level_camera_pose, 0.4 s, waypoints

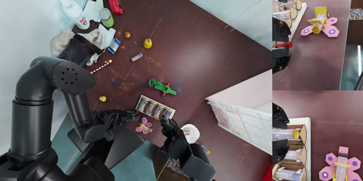R 185 710 -211, 9 98 17, -91 1 42, 22. L -5 745 -190, 63 78 -5, -72 60 35, 13. Camera 778, 0 100 -5, 100 0 0
R546678197509598517409501542022 L499686203563578495428560535013

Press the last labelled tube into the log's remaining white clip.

R546680197512596524409501542011 L498686202562578495428560535000
